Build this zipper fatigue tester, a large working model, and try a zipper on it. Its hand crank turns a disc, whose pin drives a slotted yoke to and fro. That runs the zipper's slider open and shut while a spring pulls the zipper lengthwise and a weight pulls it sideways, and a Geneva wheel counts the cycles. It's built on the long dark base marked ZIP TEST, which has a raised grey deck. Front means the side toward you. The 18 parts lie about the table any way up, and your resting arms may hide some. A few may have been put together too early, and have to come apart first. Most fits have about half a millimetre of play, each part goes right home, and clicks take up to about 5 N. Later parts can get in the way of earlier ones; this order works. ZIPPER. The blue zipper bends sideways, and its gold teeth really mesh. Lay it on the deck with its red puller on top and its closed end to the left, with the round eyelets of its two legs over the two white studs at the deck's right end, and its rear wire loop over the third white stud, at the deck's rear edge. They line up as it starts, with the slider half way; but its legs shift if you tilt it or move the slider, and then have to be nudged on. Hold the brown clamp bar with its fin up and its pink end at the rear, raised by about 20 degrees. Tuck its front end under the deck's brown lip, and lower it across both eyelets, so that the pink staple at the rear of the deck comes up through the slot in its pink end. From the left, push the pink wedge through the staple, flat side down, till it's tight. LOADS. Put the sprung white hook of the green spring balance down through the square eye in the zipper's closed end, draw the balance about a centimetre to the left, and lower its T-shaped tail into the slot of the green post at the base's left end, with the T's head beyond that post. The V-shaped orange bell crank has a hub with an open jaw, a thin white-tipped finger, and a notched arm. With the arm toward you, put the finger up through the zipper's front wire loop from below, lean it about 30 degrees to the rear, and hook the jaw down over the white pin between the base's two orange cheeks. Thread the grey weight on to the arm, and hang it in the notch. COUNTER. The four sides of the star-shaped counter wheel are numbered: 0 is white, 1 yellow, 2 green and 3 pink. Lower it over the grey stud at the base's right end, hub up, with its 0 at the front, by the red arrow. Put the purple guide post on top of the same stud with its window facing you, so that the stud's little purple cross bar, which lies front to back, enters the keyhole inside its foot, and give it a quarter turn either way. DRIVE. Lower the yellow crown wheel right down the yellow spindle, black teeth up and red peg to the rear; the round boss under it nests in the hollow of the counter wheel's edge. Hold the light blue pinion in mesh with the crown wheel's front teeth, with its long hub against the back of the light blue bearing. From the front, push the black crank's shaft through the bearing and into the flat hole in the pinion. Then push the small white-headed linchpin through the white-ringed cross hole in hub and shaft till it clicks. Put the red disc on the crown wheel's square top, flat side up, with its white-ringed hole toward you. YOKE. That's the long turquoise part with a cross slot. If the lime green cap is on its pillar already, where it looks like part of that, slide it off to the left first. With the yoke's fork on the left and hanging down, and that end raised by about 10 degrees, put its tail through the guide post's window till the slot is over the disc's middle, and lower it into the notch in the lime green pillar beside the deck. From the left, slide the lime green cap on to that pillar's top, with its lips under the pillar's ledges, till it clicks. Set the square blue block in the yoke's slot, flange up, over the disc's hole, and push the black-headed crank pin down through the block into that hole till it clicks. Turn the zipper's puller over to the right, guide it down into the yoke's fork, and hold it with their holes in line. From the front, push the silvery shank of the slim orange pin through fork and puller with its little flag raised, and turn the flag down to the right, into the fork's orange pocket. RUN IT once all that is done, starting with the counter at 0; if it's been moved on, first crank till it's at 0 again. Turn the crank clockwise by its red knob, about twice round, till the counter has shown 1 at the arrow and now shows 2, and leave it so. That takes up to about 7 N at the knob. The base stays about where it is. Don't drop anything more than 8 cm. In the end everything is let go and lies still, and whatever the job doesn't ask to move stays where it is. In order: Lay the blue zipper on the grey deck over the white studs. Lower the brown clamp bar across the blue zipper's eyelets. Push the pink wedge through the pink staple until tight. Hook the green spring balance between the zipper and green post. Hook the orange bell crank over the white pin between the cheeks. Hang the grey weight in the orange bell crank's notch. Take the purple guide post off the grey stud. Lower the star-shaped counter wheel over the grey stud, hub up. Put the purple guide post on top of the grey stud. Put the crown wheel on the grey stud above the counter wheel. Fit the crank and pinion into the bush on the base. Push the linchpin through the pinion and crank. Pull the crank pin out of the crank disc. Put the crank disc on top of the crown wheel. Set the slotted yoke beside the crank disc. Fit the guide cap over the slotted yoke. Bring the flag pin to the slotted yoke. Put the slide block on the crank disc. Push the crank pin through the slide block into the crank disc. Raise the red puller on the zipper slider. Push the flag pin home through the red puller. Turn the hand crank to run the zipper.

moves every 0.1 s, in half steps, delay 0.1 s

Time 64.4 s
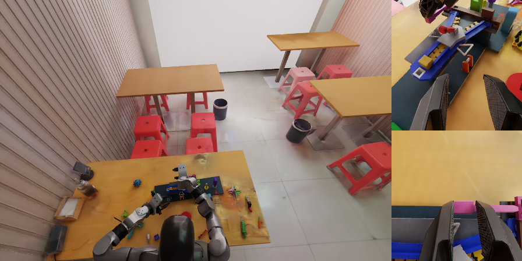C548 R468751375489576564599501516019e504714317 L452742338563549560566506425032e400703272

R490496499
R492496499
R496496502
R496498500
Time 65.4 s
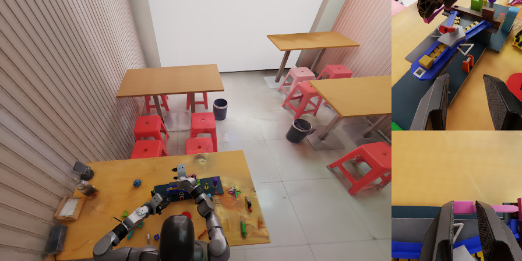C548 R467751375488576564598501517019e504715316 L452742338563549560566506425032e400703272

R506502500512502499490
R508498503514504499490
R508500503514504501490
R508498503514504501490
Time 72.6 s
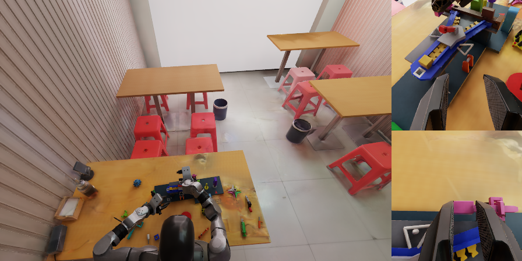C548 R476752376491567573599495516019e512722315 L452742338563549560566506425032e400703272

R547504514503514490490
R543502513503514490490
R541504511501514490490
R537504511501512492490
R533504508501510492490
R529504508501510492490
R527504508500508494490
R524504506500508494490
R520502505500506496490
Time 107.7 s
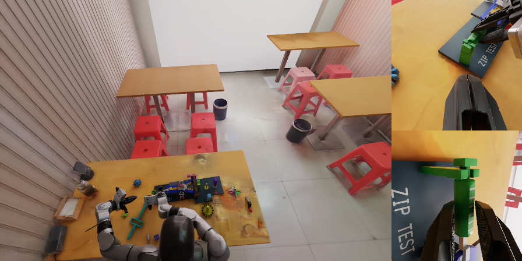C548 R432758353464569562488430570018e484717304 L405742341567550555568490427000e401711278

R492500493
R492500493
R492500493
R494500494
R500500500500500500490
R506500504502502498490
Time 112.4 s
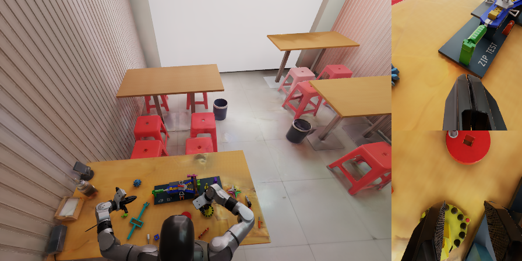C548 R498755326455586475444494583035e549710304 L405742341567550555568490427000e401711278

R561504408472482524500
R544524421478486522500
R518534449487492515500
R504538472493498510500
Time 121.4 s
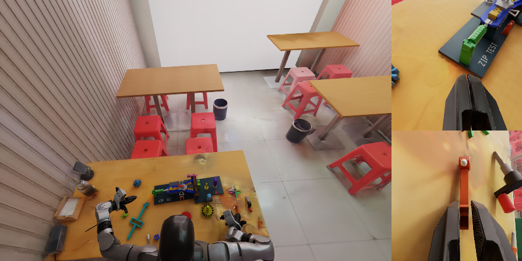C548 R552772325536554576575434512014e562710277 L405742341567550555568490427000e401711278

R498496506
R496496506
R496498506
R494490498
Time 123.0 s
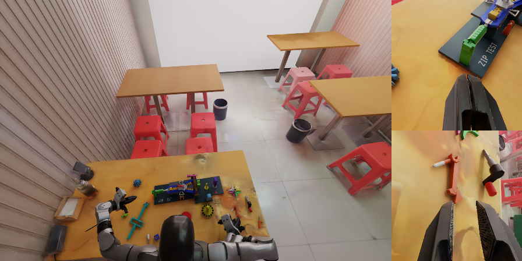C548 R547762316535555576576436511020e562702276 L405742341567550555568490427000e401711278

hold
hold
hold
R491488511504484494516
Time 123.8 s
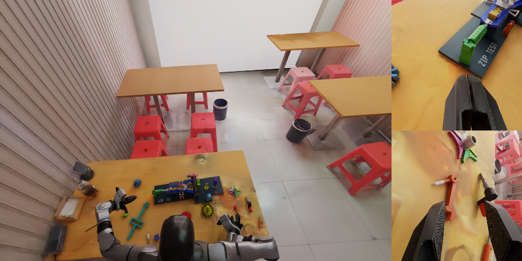C548 R544758321520548585567430524035e562698276 L405742341567550555568490427000e401711278

R453496511501420462500
R462506499497424456500
R469512492496426452500
R481520485494430445500
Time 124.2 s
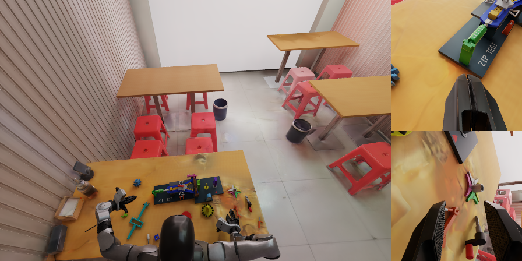C548 R536757323489546588532418547035e561693277 L405742341567550555568490427000e401711278

R491524481492432443500
R506528478492436439500
R514528479493438435500
R525528482495442431500
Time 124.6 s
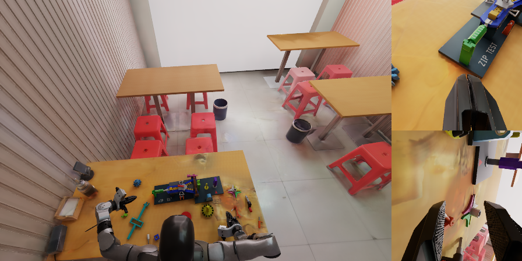C548 R535760320471557577482418554035e560690277 L405742341567550555568490427000e401711278

R535526485497444430500
R545520491501446430500
R548514498503448428500
R552508504507450428500
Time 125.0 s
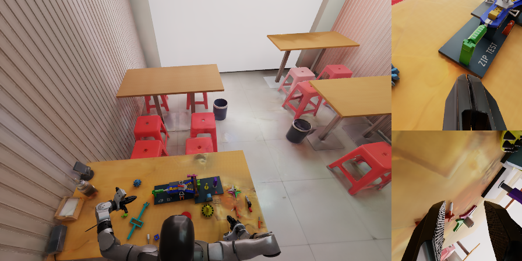C548 R540764317473571565435437541035e559688278 L405742341567550555568490427000e401711278

R551502510509452428500
R551496516513454431500
R549492522517456433500
R540490523518460441500
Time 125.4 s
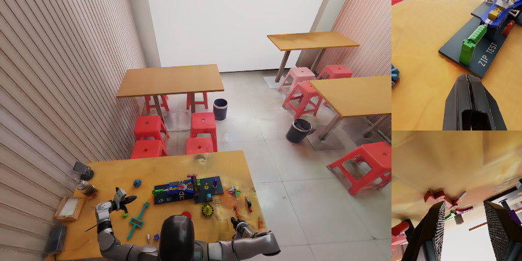C548 R547764318484577562406469515035e558686278 L405742341567550555568490427000e401711278

R534488525518464449500
R523496520515474463500
R517502515512482475500
R511504509507492486500
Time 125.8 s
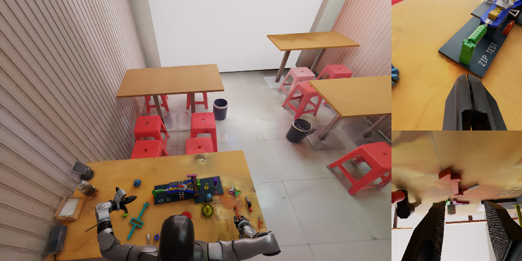C548 R551763321491574566400494493035e558687278 L405742341567550555568490427000e401711278

R512500505503498492500
R510500503
R510500503
R510498503
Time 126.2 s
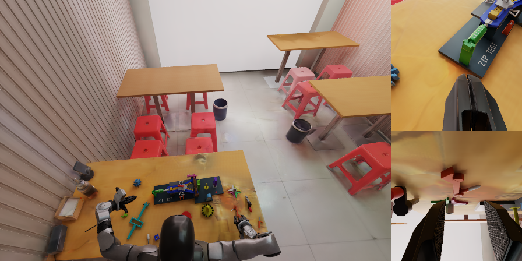C548 R551764322491574567401498490035e559688278 L405742341567550555568490427000e401711278

R510498503
R508498503
R506500502
hold
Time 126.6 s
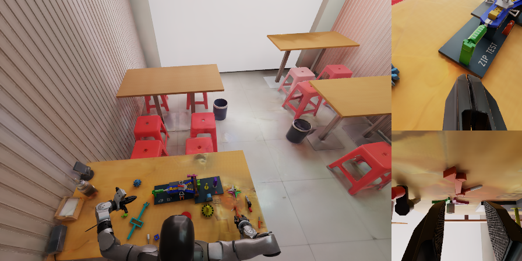C548 R552763322492574567401499490035e559688278 L405742341567550555568490427000e401711278

hold
hold
hold
R501510510500500498486
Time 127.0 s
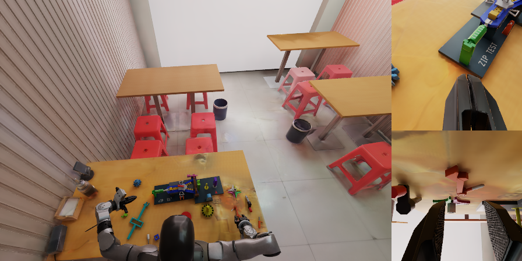C548 R552763322493573567401499490035e559689278 L405742341567550555568490427000e401711278

R505518520500500494486
R502526528500498494492
R500530532
R500530530
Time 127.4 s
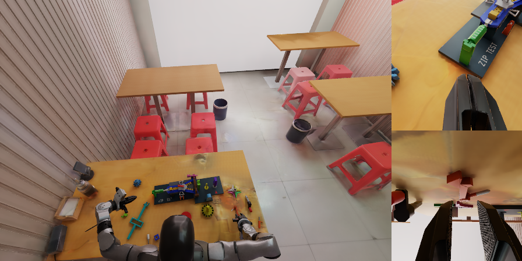C548 R552767326494573568400500491022e560693277 L405742341567550555568490427000e401711278

R502526528
R503514518
R501504510
R500498504
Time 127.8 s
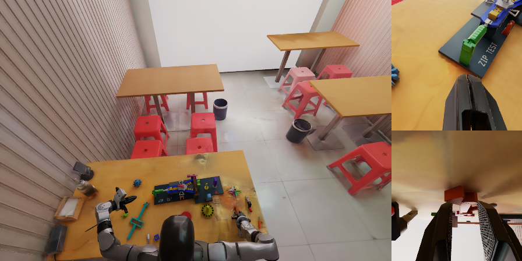C548 R552771330495574567400501491022e562699276 L405742341567550555568490427000e401711278

R496496506
R496496506502498500479
R498498504502498500479
R498498502500500500493
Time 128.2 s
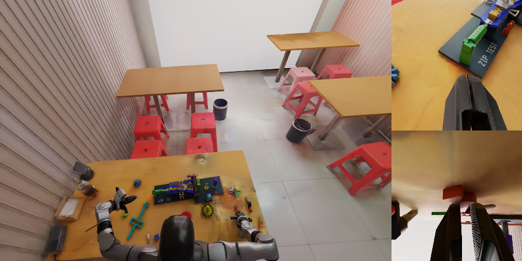C548 R552771330495574567400502490008e562699276 L405742341567550555568490427000e401711278

R498500502500500500494
R500500500500500500494
R502498500500500500494
R500492500
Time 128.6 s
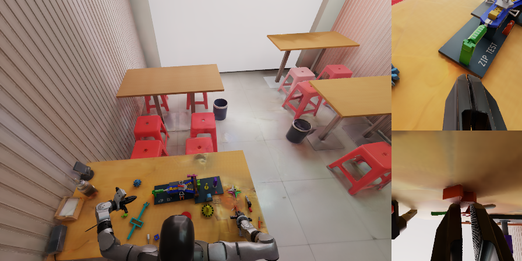C548 R552771330495574567401502490007e562699276 L405742341567550555568490427000e401711278

R500486500
R498470500
R496460500
R496460500
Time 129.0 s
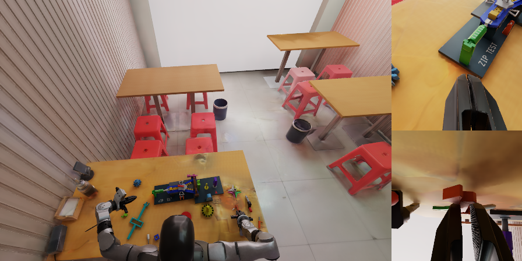C548 R553768330496574567401504489007e561695277 L405742341567550555568490427000e401711278

R494468500
R496482500
R498494498
R500502496
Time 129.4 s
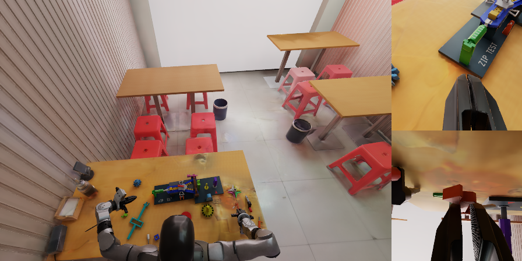C548 R552762331495573568401503489007e559689278 L405742341567550555568490427000e401711278

R502502496
R502502496
R502502496
hold
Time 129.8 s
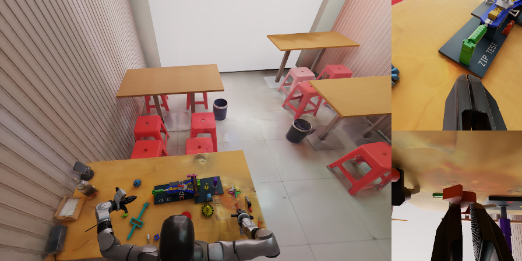C548 R552762331495573568401503489007e559689278 L405742341567550555568490427000e401711278

hold
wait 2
R476484502503504508494
R450470502507510517494
R407454513509514535494
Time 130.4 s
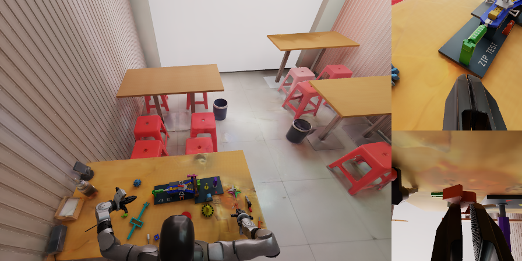C548 R550761330494573568400500491007e559688278 L405742341567550555568490427000e401711278

R376446521508514549494
R358436524504510554494
R354434519500506554494
R353434507494500554494
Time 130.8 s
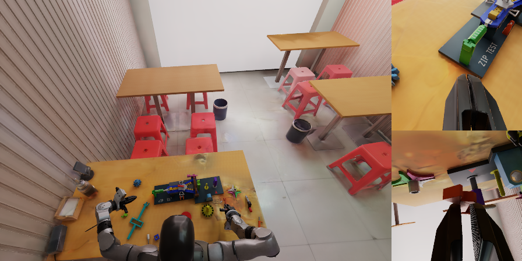C548 R530751334481566573404474499007e558688279 L405742341567550555568490427000e401711278

R354432501490496553494
R362428500484492549494
R368430498481492547494
R389442506473498542494e483618569
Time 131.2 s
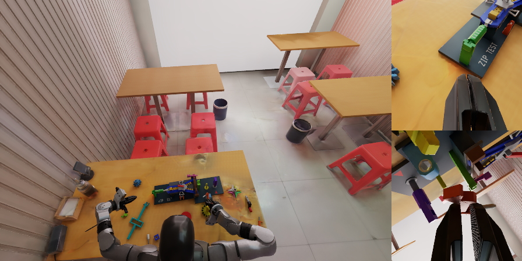C548 R505738336459559569418443500007e560698282 L405742341567550555568490427000e401711278

R405454515463504541494e460608585
R433478533449518540494
R449494544439526542494
R463524539427532541494
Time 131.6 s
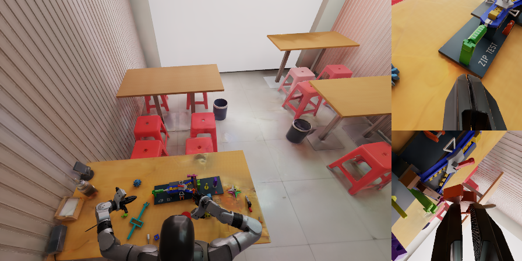C548 R487731340444561556437424519007e553716296 L405742341567550555568490427000e401711278

R467538534425530539494
R470550522423528536494
R469552514423526534494
R466556501421522532494
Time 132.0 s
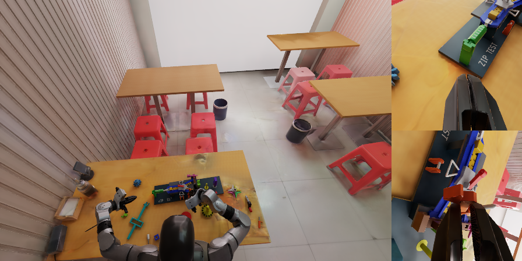C548 R481741344438570535462434564007e544723303 L405742341567550555568490427000e401711278

R463558491421520532494
R459556483428516531494
R456552477432514529494
R457538479450508522494
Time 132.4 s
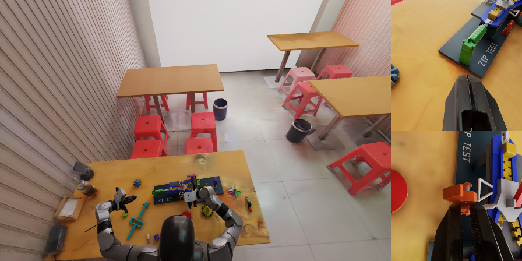C548 R475754341428569509481469593007e537730304 L405742341567550555568490427000e401711278

R461526485467506518494
R474508494485502509494
R484494499498498506494
R490486501504498504494
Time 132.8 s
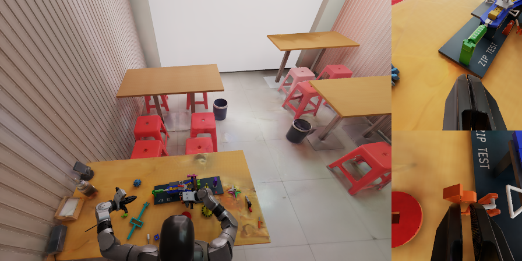C548 R471761338424565498487488599007e532734303 L405742341567550555568490427000e401711278

R488482501504496506494
R488482501504496506494
R488482501504496504494
R490484501504498504494
